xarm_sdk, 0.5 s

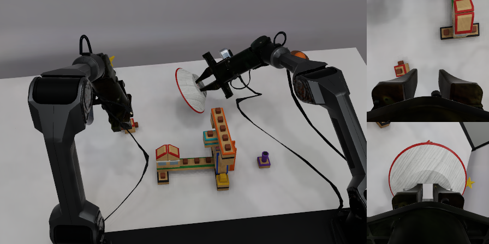R 503 -2 120, 6 81 -58, 60 44 67, 17. L 360 208 152, 16 -25 -96, -98 11 -19, 31. Camera -489 151 1047, 68 -7 -73, -11 -99 0
right.set_servo_cartesian([503.4, -2.3, 120.3, 130.9, -27.6, 154.0])
right.set_gripper_position(146)
left.set_servo_cartesian([360.5, 208.1, 151.6, -168.9, -13.0, -98.8])
left.set_gripper_position(268)

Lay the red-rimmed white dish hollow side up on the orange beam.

right.set_servo_cartesian([535.2, 30.3, 124.7, 120.4, -46.1, 146.8])
right.set_gripper_position(234)
left.set_servo_cartesian([380.9, 176.8, 153.1, -179.9, -27.4, -76.8])
left.set_gripper_position(259)
